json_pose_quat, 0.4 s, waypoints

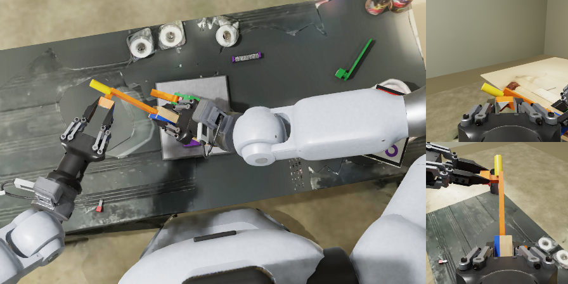R 384 71 340, 41 62 -67, 84 -54 2, 27. L 407 168 417, 82 -52 -24, -53 -85 -1, 30. Camera 118 1 1500, 16 -3 -99, -18 -98 0
{"right": {"position": [0.384, 0.071, 0.340], "rotation": [0.189, -0.800, -0.439, -0.362], "gripper": 0.027}, "left": {"position": [0.407, 0.168, 0.417], "rotation": [0.167, 0.754, -0.222, 0.595], "gripper": 0.030}}

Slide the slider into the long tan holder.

{"right": {"position": [0.385, 0.071, 0.341], "rotation": [0.189, -0.801, -0.437, -0.363], "gripper": 0.000}, "left": {"position": [0.388, 0.138, 0.395], "rotation": [0.170, 0.756, -0.222, 0.593], "gripper": 0.000}}
